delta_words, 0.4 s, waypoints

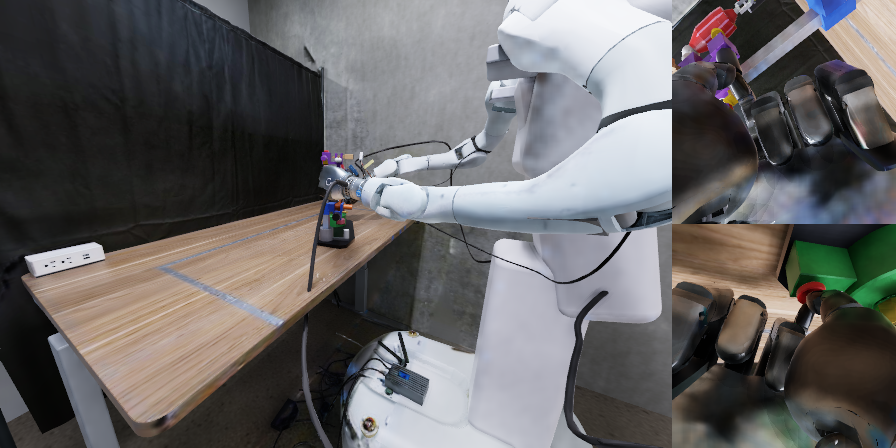R 24 224 1123, -36 86 -35, 71 1 -71, 0, tips -15 -157 236, -17 -164 237, -5 -143 145, 21 -137 143, 37 -147 131. L 11 38 782, 17 0 98, -97 17 17, 0, tips -34 165 220, -38 173 223, -20 155 132, 0 156 130, 15 166 116. Camera 294, 0 26 97, 100 0 0

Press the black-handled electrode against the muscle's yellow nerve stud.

R right 2 down 3 tipaway 0t500500500i500499500m500500500r500500500l500500500 L left 10 down 2 near 17 cw 1t500500500r500500500
